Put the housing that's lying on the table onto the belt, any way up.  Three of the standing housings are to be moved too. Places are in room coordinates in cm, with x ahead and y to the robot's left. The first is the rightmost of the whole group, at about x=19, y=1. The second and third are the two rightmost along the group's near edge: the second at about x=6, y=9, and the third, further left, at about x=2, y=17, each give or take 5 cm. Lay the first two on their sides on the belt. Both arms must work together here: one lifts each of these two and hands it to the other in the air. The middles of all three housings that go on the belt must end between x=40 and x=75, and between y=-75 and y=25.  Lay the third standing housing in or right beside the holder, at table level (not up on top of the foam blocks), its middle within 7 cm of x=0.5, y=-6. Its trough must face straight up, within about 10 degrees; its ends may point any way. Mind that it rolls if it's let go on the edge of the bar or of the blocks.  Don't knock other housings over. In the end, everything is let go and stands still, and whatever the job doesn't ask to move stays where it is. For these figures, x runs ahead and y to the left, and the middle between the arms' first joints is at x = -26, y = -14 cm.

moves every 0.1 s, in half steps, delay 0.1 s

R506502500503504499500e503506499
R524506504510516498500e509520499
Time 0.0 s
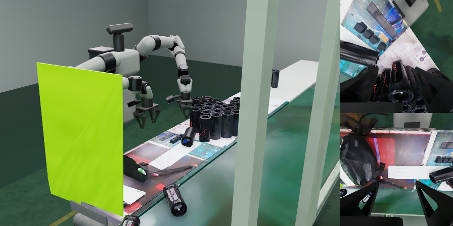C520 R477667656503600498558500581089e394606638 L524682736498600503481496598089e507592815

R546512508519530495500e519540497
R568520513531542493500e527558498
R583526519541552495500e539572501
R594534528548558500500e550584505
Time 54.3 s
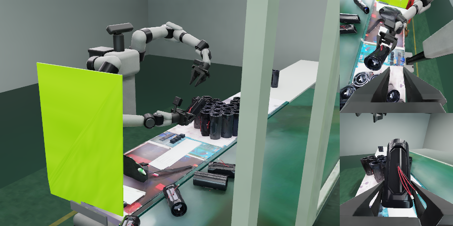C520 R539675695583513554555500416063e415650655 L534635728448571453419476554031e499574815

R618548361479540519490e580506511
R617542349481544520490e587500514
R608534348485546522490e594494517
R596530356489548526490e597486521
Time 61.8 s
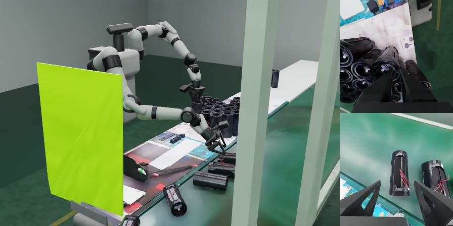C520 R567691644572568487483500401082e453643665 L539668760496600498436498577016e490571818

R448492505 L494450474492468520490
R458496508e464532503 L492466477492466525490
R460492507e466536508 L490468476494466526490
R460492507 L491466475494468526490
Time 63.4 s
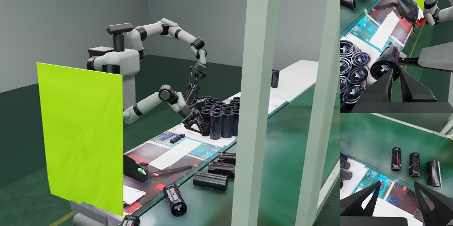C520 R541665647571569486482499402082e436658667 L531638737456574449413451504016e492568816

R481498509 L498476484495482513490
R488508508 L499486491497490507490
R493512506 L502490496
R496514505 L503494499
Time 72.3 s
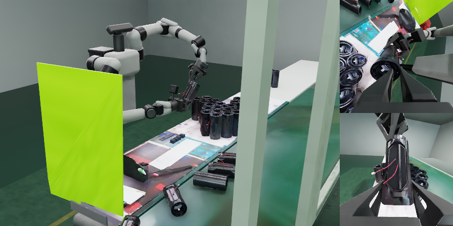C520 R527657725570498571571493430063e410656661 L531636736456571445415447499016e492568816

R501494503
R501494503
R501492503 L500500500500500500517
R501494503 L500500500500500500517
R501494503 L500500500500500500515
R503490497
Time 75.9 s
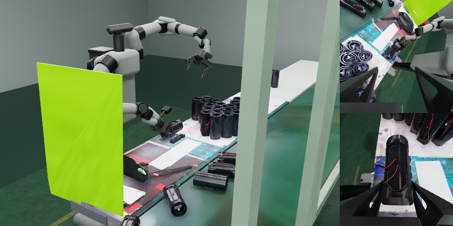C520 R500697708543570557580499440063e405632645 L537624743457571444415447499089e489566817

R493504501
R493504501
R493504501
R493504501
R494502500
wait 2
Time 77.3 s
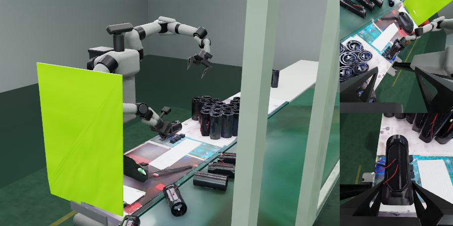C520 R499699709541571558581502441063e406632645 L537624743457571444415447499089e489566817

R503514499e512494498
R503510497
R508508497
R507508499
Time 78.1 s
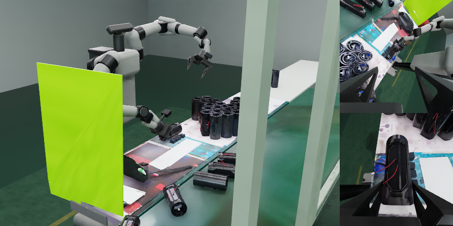C520 R499702709540571559580504441063e407633645 L537624743457571444415447499089e489566817

R503516499
R503514499
R502514501
R502512501
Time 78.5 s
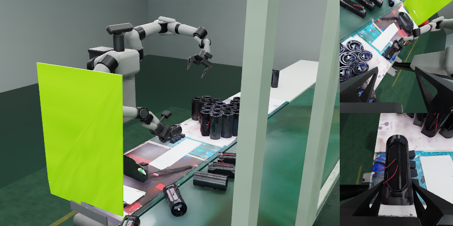C520 R499704709540570558580504441063e407633645 L537624743457571444415447499089e489566817

R503514499
R500500500
hold
hold
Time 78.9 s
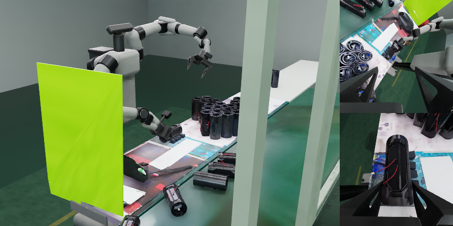C520 R499704709540570559580503441063e407634646 L537624743457571444415447499089e489566817

hold
hold
R500502500500500500518
R500502500500500500518
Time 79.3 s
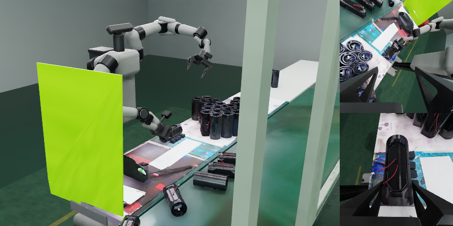C520 R499704709541570559580503441070e407634646 L537624743457571444415447499089e489566817

R500502500500500500516
hold
hold
R499504497
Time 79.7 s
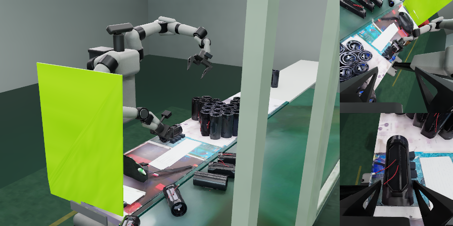C520 R499704709541570559580503441079e406633645 L537624743457571444415447499089e489566817

R499504497
R495486491
R491466485
R484436476
R478420465
R482430464498500499511
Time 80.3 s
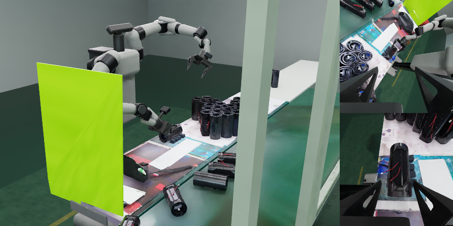C520 R496691706541569559581503441081e404625643 L537624743457571444415447499089e489566817

R486452470497500501511e491430485
R491480485499500502507e501456492
R502490490
R505502489
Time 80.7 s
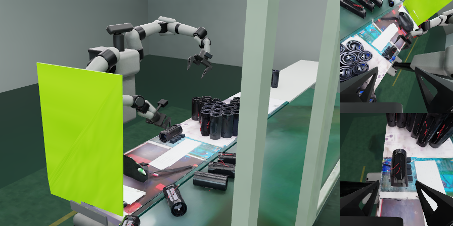C520 R495686704540569560581503442089e402617641 L537624743457571444415447499089e489566817

R501504492
R500504494
R500504494
R500504494
R500504494
R500502494
R500502496
hold
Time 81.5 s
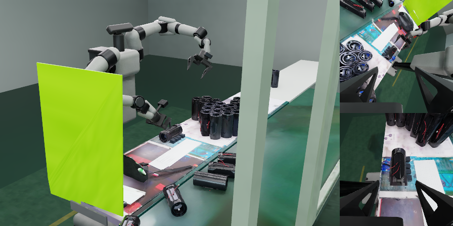C520 R494687704540570559581503441089e402617641 L537624743457571444415447499089e489566817

hold
hold
hold
hold
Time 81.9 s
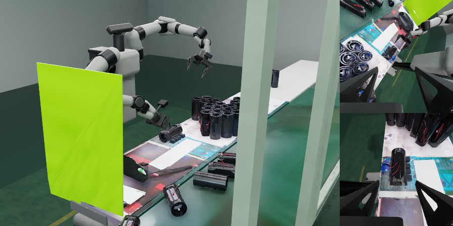C520 R494687704540570559581503441089e402616641 L537624743457571444415447499089e489566817

hold
hold
hold
hold
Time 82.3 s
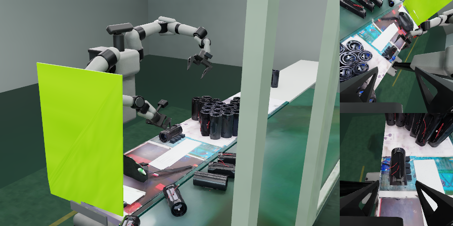C520 R494687704540570559581503441089e402616641 L537624743457571444415447499089e489566817

hold
hold
hold
hold
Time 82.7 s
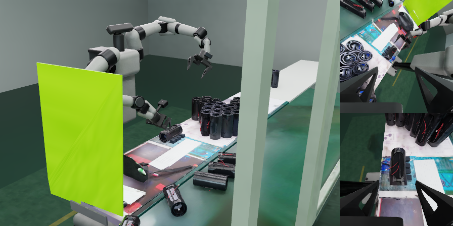C520 R494687704540570559581503441089e402616641 L537624743457571444415447499089e489566817

done
